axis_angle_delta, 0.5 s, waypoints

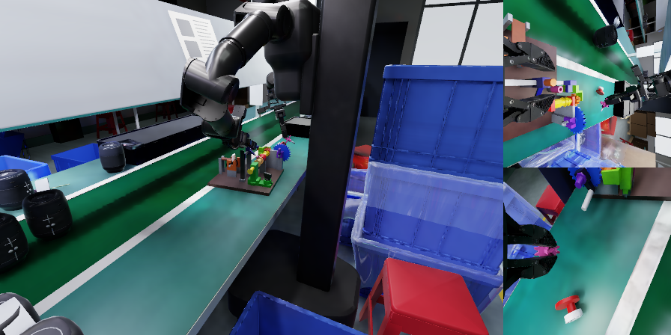R 118 -379 125, -35 17 -92, 36 -88 -30, 16. L 171 9 166, 10 -86 -50, -99 -10 -1, 45. Camera -341 1039 533, 40 -83 -38, -90 -43 0

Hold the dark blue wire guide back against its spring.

right rotation: 0.20 0.03 0.98 0.1; gripper: 0.0
left position: 0.0 0.1 -0.1; rotation: 0.98 -0.03 0.21 0.2; gripper: 0.1
